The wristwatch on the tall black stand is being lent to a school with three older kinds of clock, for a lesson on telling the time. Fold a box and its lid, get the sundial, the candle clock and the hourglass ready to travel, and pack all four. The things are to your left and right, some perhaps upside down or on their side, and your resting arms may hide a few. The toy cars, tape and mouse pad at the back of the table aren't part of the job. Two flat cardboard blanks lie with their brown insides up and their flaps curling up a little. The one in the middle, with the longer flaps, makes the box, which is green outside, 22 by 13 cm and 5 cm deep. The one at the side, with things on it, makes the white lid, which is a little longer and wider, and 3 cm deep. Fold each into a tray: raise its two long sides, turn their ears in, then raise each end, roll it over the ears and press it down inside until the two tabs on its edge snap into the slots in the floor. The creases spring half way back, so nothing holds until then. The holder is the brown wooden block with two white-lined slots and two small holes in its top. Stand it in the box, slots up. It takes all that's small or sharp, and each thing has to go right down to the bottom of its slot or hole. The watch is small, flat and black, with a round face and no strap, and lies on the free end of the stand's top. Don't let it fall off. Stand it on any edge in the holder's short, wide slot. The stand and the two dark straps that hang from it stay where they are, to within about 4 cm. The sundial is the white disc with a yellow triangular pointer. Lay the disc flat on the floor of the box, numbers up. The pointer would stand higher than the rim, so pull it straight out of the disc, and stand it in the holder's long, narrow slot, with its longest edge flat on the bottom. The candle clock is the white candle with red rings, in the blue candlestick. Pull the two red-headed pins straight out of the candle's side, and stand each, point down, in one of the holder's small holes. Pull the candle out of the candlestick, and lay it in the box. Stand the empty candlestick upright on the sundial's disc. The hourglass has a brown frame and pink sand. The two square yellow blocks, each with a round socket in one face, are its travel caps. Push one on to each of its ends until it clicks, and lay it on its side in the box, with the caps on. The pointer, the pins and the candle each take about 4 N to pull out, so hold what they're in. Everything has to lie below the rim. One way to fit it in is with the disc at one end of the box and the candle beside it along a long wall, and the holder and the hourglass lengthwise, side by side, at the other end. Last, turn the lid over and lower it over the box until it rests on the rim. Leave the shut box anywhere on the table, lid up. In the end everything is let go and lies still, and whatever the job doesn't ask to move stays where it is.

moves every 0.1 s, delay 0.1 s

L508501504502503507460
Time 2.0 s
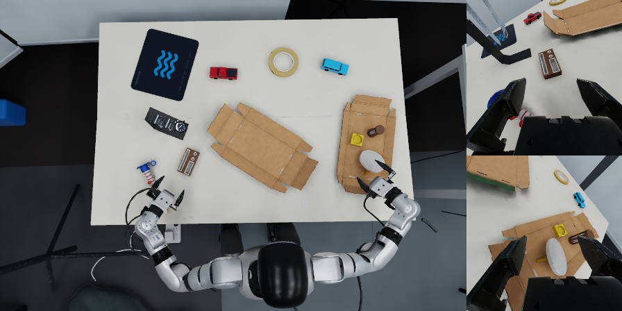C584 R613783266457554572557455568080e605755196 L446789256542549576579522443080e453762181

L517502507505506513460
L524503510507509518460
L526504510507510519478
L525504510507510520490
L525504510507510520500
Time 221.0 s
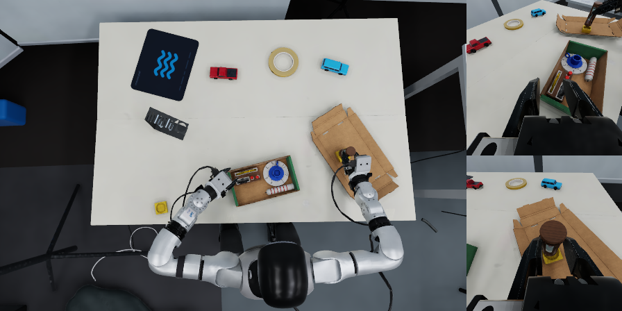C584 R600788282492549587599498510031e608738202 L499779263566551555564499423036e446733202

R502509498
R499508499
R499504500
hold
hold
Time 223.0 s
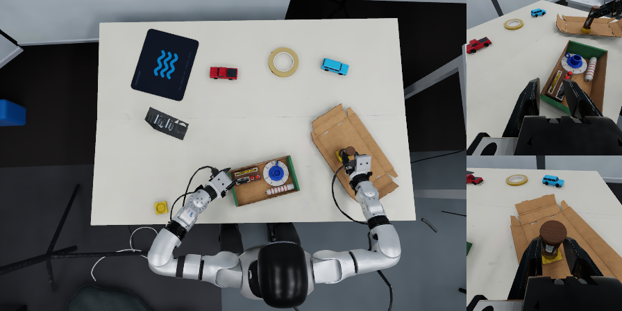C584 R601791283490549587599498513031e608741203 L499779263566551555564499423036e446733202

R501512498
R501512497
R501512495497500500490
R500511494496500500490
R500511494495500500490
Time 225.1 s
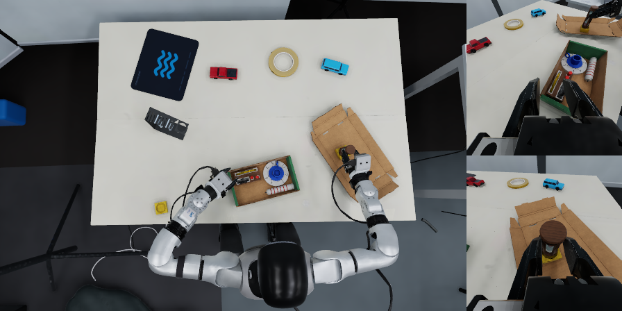C584 R601792283489549587599497514031e608742203 L499779263566551555564499423036e446733202

R500477502
R500478506504501501490
R499481508505501501490
R500486508505501501490
R501487507505500500490
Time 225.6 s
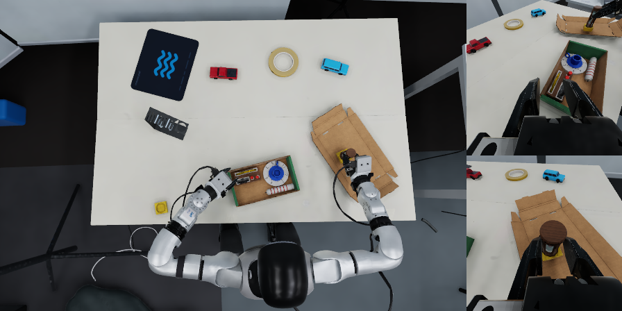C584 R601791281490554584599497514031e608738202 L499779263566551555564499423036e446733202

R502487508505500500490
R501487508505500500490
R500489507504500500490
R500491505503500500490
R501495503
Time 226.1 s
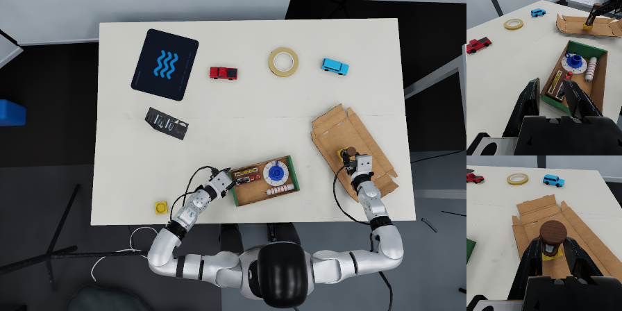C584 R601788282489551585599497514031e608738203 L499779263566551555564499423036e446733202

R501497501
hold
hold
hold
hold
R485498504502501507490 L502497501499499494519
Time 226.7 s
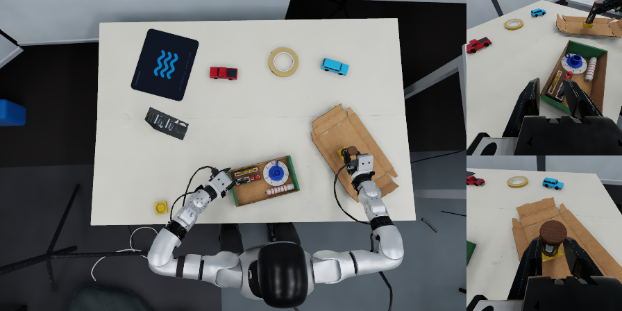C584 R601787283490550586599497514031e608738203 L499779263566551555564499423036e446733202

R471495508503502513490 L504494503498498488519
R466494509503502514490 L505492504498497485511
R463493508503502516490 L506490505498496484500
R462493507503503517490 L507489504498496482500
R468494505503502515490 L506491504498497485500
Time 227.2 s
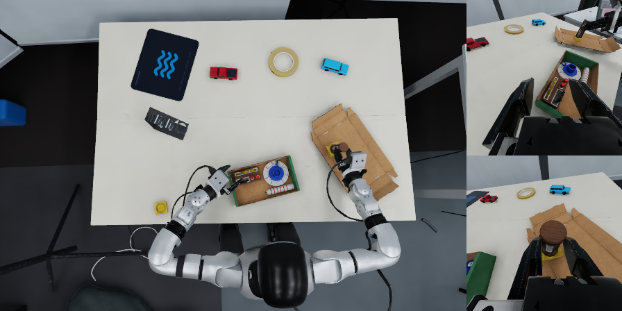C584 R590785286485544588599514510031e608741204 L501777264572541556565486426055e446735202

R467491506503503515490 L506490505498497484500
R464489506503503518490 L507488505497497482500
R469491504503502515490 L505491504498497485500
R470490503503503515490e493523501 L505489504498496484500
R466488504503503518490e489528502 L506488505498496482500
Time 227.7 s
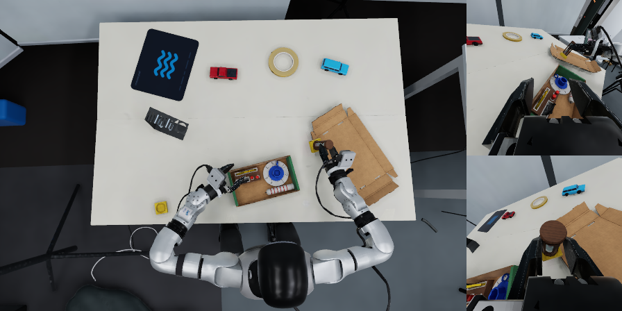C584 R577782289480536591593536506031e605749206 L504774265577526558563468430055e446739203

R459485503503503522490 L508486506497495478500
R461484502503503521490 L508485507497495477500
R460482501503504522490 L507485506497495477500
R461482500502504523490 L507485506497495478500
R462482498501503523490 L507486506497495478500
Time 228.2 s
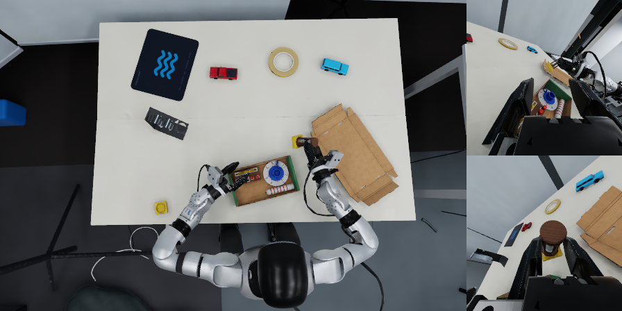C584 R562776291477525594577563502031e599761207 L508769267578505562554445436055e447746203

R463483496501502523490 L507485506497496477500e507526496
R464483495500502522490e471528501 L507486505497496477500e509529495
R464482494500502523490e468527500 L506485505497496478500
R466479492501502521490 L507483506498496479500
R469479491500502521490 L507484505498496478500
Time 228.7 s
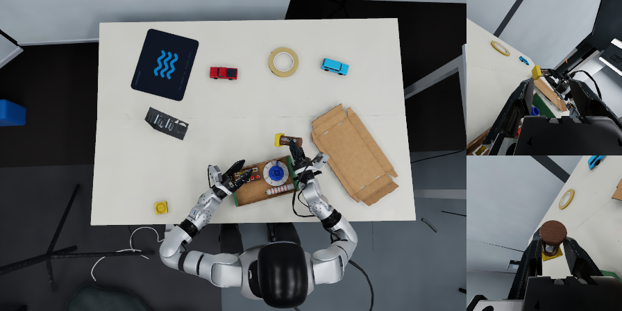C584 R548771290476518595549587496031e588772209 L511763269572483568536425444055e450757202

R467478490500501522490 L508485504497496478500e517529495
R467478488500501522490 L508486503497496478500e520531493
R467478486499500522490 L508485503497496478500
R468476485499500522490 L508484503499496479500
R476482489500499514490 L505489502499498486500
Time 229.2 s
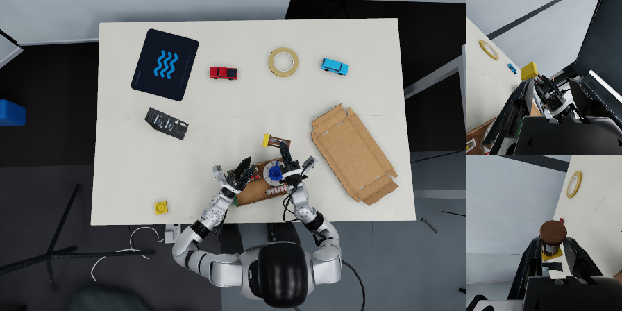C584 R537764288477514596517598490031e575778209 L515758272557465574512414450055e458768200

R479482488501498513490 L504494499500500494500e513513494
R479483487501497513490 L504498498e510510492
R476481486500497515490 L503498497
R482486489501497509490 L503497498
R484486489501497507490 L504498497
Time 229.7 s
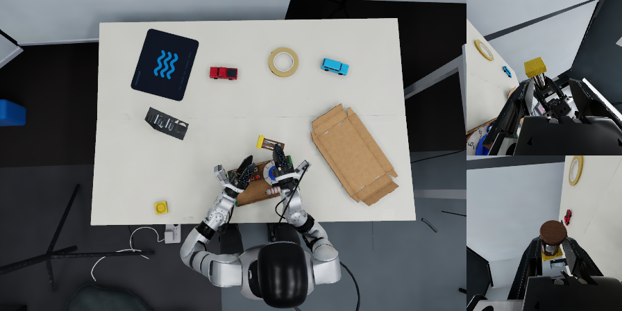C584 R531759285476512596496599487031e567779209 L515756273552461576506413452055e463773199

R484486488502497507490 L505498497e509507495
R483485488502497508490 L504497497e510509493
R483485488502496508490 L501498499
R484487488501496507490
R486488489502496505490e491501498 Le505504497
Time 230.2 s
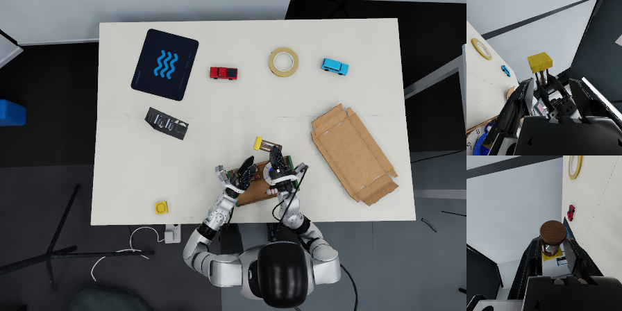C584 R529757283476511596487598486031e563780208 L516756272553461575505413451055e465775197

R486488490502497505490
R486488490502497505490
R487489490502497504490
R488491491502496502490
R488491492502496502490
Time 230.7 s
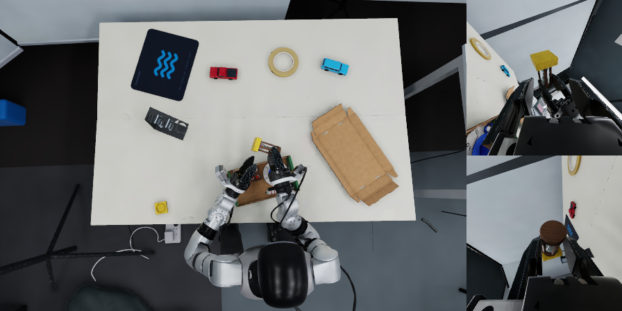C584 R528755282476511596482597485031e561780208 L516756272553461575505413451055e465775197

R488492492503496502490
R488491493503496502490
R488491493503496502490
R491494494502497501490
R494495496
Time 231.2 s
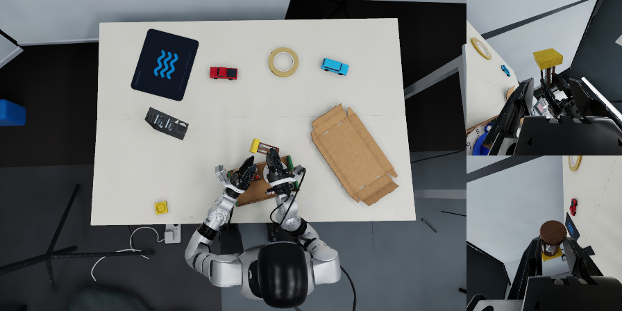C584 R526754281474509596480597485031e560780208 L516756272553461575505413451055e466776197

R497497498
hold
hold
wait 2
L507496506498502498500
L512492511498504497500
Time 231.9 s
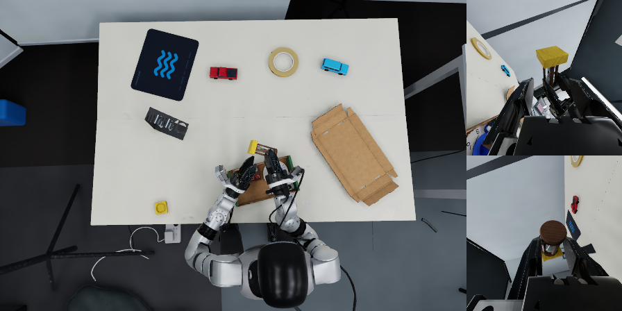C584 R525753280473508596481597486031e559780208 L516756272553461575505413451055e466776197

L513491512497504496500
L511495511497503497500e514506510
L509496509498502498500e516507507
L507495509
L505496507
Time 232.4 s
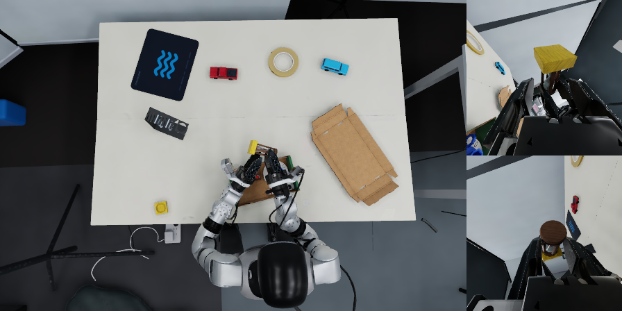C584 R525753280472508596481597486031e559780208 L521753277554461574499411454055e471778202

L505496506
L505496506
L506496506e512504505
L506496506e514505504
L504497504
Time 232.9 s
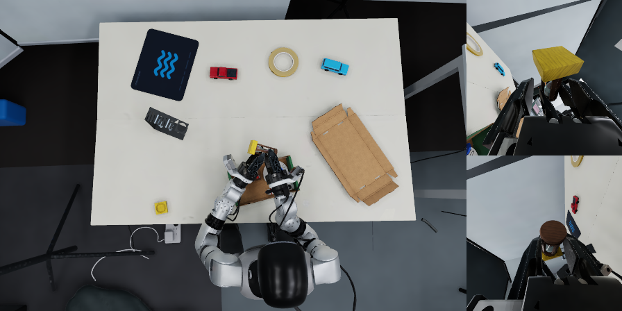C584 R525753280472508596481597486031e559780208 L523751280554461574499411454055e474778205

L502498502
L502498500
L502497500
L502497500
L502497500
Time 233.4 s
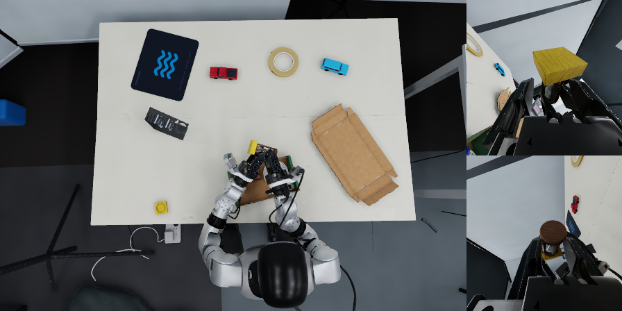C584 R525753280472508596481597486031e559780208 L523751281554461574500411454055e476779205

L502498499
hold
hold
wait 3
L500499500500500500460
L500500500500500500460
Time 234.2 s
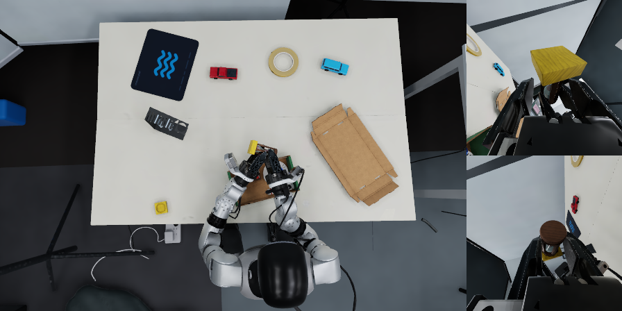C584 R525753280472508596481597486031e559780208 L524751281555461574500411454048e476779205

L500500500500500500460
L500500500500500500468
L500500500500500500468
L500500500500500500468
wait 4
R500500500500500500518
R501500500500500500518
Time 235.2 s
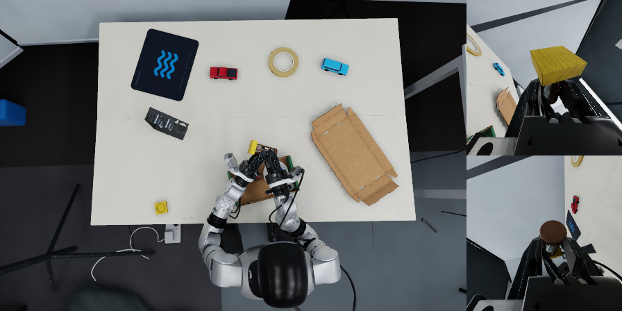C584 R525753280472508596481597486032e559780208 L524751281555461574500411454033e476779205

R501500500500500500515
hold
hold
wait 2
R513504497
R526506494
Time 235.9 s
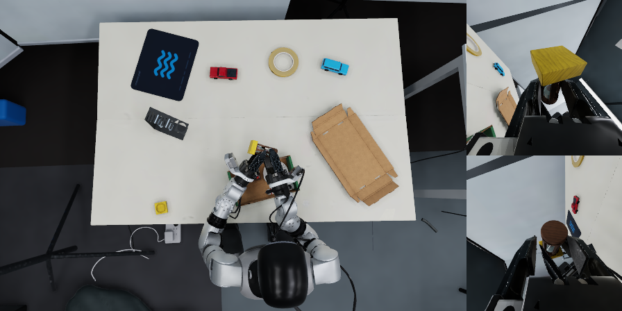C584 R526753280473508596481597486047e561780207 L524751281555461574500411454033e476779205

R533508491499498495500
R532507490500496491500
R520507492499495487500 L487505494500498505490e496502489
R508506495498495486500 L475511487500497511490e487500479
R501505498498496487500 L472511485501496514490
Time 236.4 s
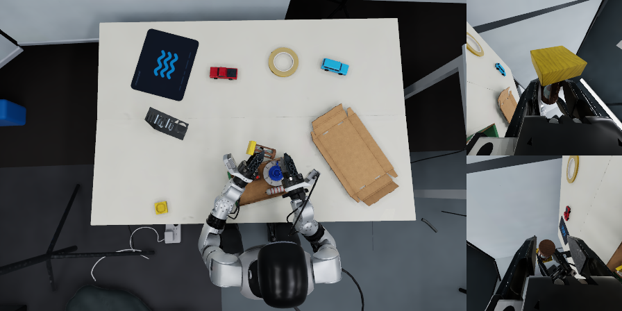C584 R537757277470513595495599485047e575780203 L521752280555463575502411455033e475779203

R502506499499496486500 L471509484502496515490
R504507499499496484500 L469510483501496515490
R504506499499497485500e509496502 L471510484501496514490
R504506498498497486500e507497502 L471508484502496513490
R506507499499497485500 L468509483502495514490
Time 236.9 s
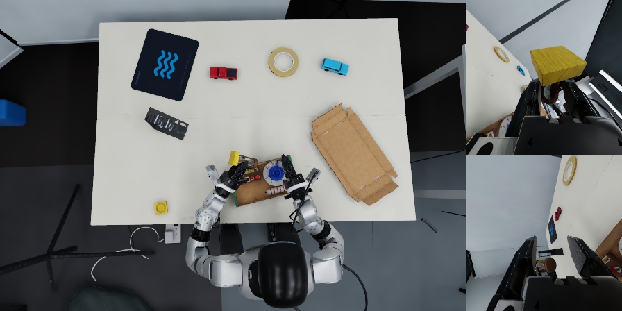C584 R537760275467522592518597483047e580777205 L508759273557476578525414455033e465775192

R507506499499497485500 L469510485501496514490
R506506499499497485500 L469509485502496514490e491489477
R506506499499497484500 L466510484502495515490e493489476
R507507500499497485500 L467511485501495514490
R507507499498497485500 L467511485501495515490
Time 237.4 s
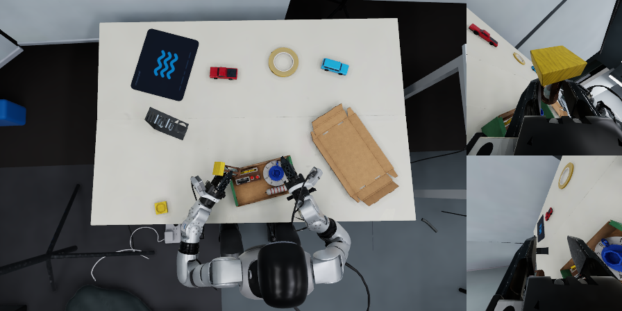C584 R539763274468532589542589483047e585774207 L494764266556487582545422457033e460770182

R507507499498497485500 L465511484501495516490
R507506500499497486500 L466512485501494515490
R508507500499497486500 L464511486501494515490
R509508499498497484500e507493503 L461512486501494516490
R508507500498497485500e505494503 L463512486501494516490
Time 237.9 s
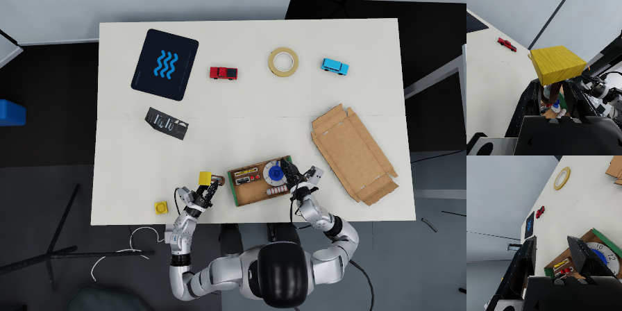C584 R541767273471541586562577485047e590770209 L481770259553498585562433459033e457764173

R510506500499497485500 L462512485501494516490
R512507501499497484500 L461513484501493516490
R511506501499498485500 L462513485500494515490
R511506501499498485500 L462512485500494516490
R511508501498498484500 L460514483500493517490
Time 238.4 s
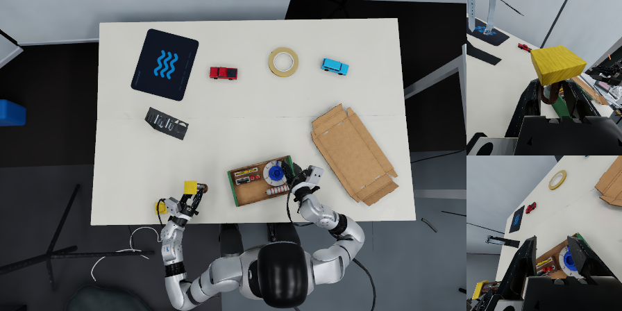C584 R543770272475548584579560489047e593766211 L468775253547507588577449463033e457759167

R512508501498498485500 L462513483500493516490
R512508501499498485500 L460514482500493516490
R513508501499498484500 L459515481500493517490
R512506501499498486500 L461514482499493516490
R513506501499498485500 L461514480499494516490
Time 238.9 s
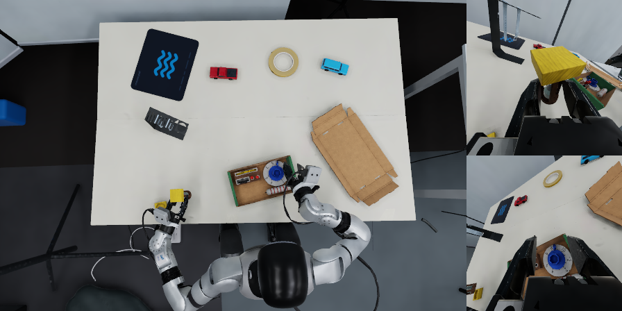C584 R547774271482555581592540493047e596762213 L454781247538514591589468468033e458758165

R515508501498498484500 L459514479499493517490
R514507502499498485500 L460514480499493516490
R515507502499498485500 L460514479499493517490
R515507502499498484500 L459514477499493517490
R515506502499498485500 L461514478498493516490
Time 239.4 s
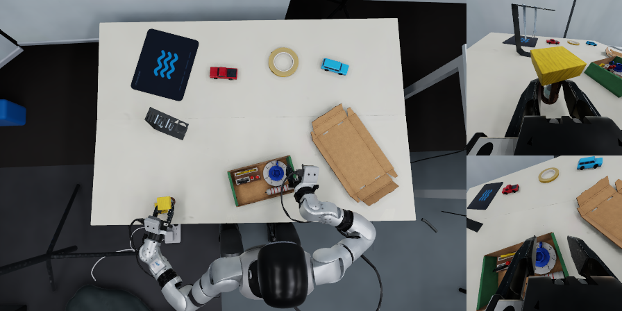C584 R551778270490560579598517499047e598758214 L440786240528520594596488474033e458760166

R517507501499498483500 L473509484498495510490
R520509501499497480500 L485504489498497505490
R522510501499496478500 L491501492498498503490
R523510502499496477500 L492500493498498502490
R524509503500497477500 L492500493498498502490
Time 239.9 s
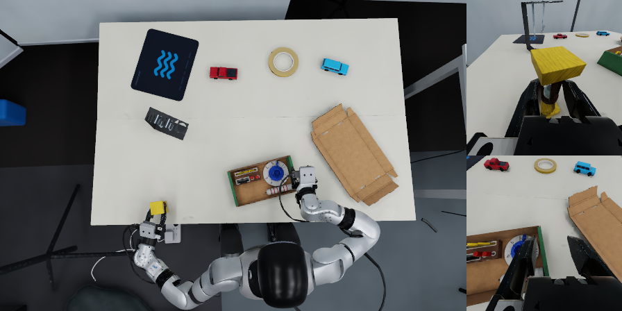C584 R556783269501565576599490508047e600754216 L433789237523523595597498477033e458761167

R525509503500497476500 L492500494498498502490
R526510502500496476500 L495499496
R527509503500496476500 L497499497
R527509503500496476500 L498500499
R527508503501496476500 L499499500
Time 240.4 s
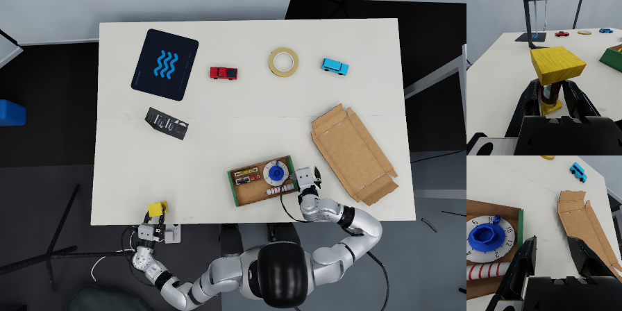C584 R565788267515564575588457518047e600751217 L431789236521525595598499478033e458760167

R529508503501496476500
R530508503501496476500
R529507504501497477500
R526506504501498480500
R523504504502498484500
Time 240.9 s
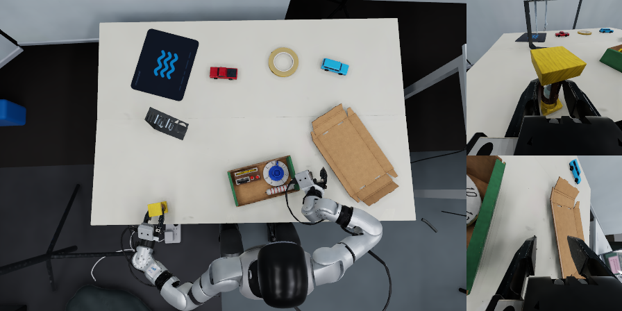C584 R575794266529559576567431528047e600751217 L431789236521525595598499478033e458760167

R518502504502499487500
R516501504501499490500
R515501504501500491500
R513500504502500492500
R513500504502501493500
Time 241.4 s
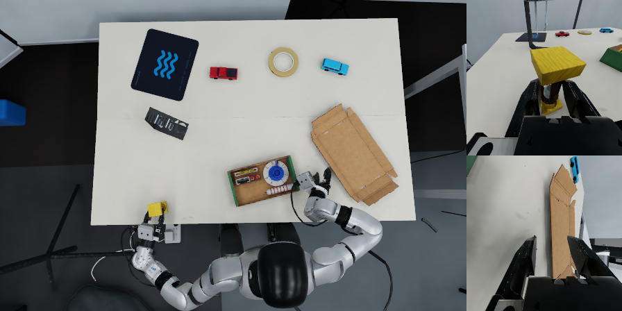C584 R581797266535554577553421531047e600751217 L431789236521525595598499478033e458760167

R513500503502500493500
R512500503501501494500
R509498504502501496500
R508497504502502498500
R505496504502502499500
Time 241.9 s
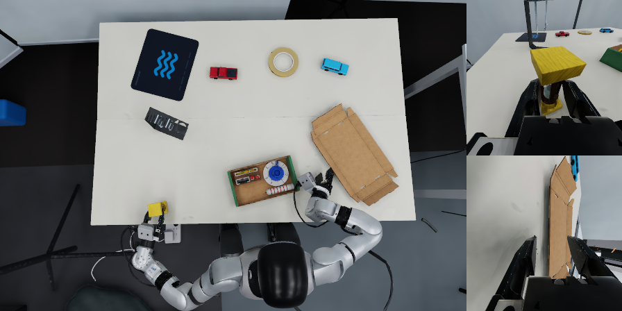C584 R583798266537551577546417533047e600751217 L431789236521525595598499478033e458760167

R505497504
R505497504502502499500
R505496504502502500500
R504496503
R503497502
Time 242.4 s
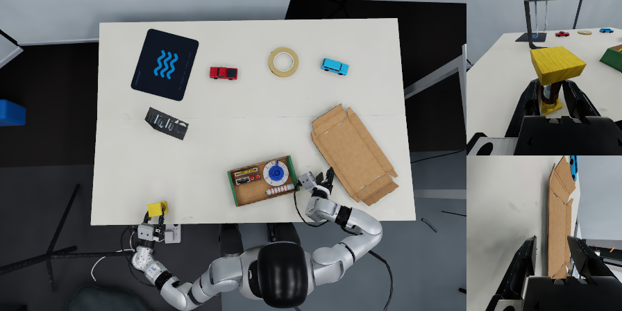C584 R584798266538551577546417532047e600751217 L431789236521525595598499479033e458760167

R501499501
hold
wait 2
L501503501500498499490
L501506500500498498490
L502509501500497498490
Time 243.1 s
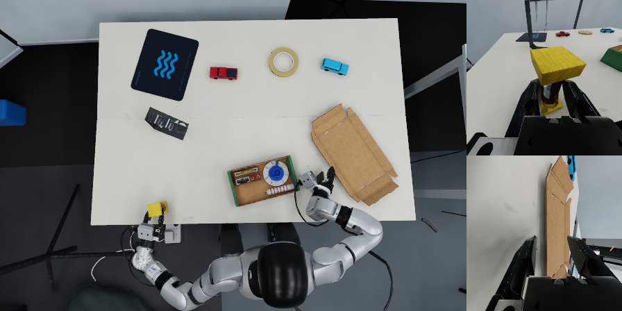C584 R584797267539550578546417531047e600751217 L431789236520525595598499479033e458761167

L502509500499498498490
L502509500
L502509500
L502508500
L502506499
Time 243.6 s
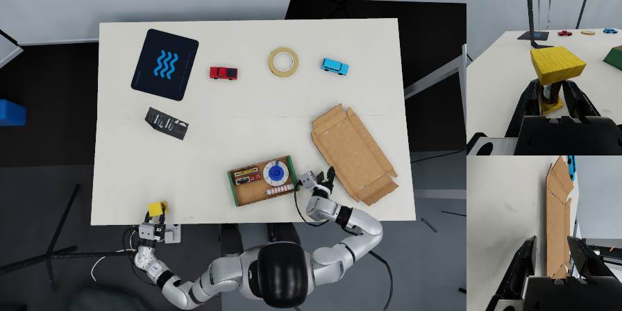C584 R584797267539550577546417531047e600751217 L431792236518525595598498482033e459762167

L503504500
L503503500
L503502500
L502502500
L502502501
L502501501
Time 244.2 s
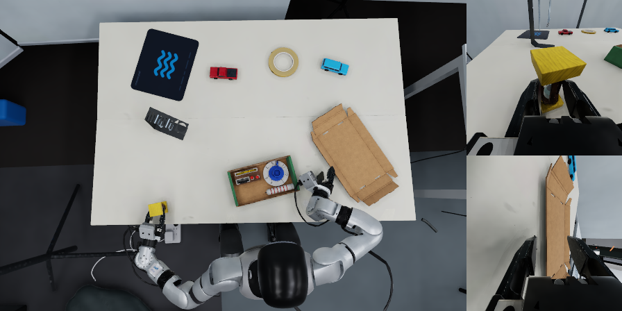C584 R584797267539550577546417531047e600751217 L431793236518525595598497482033e459762167

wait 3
L500502500
L500504499
L499506499
L499506499
L500508500
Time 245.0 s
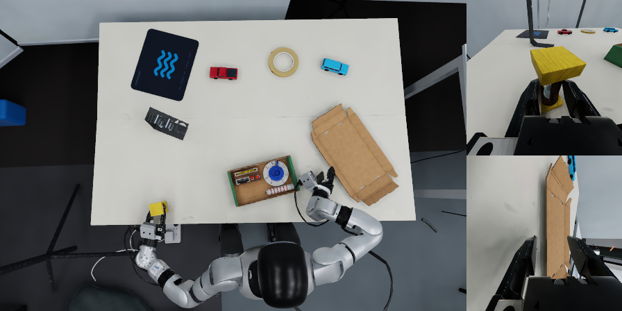C584 R584797267539550577546417531047e600751217 L431794236518525595598497482032e459763168

L500508500
L500510499
L500509498
L500507498
L500506498
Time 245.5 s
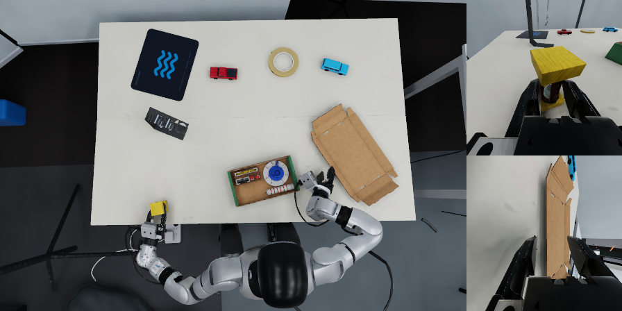C584 R584797267539550577546417531047e600751217 L431796236519523595598499481032e459764170

L500506498
L500506498
L500506498
L500506498
L500506498
L500506498
L500505498
L500505499
L500505499
L500506498
L500506498
L500494498
L500482498
L509474506496505495490
L517467518497510493490
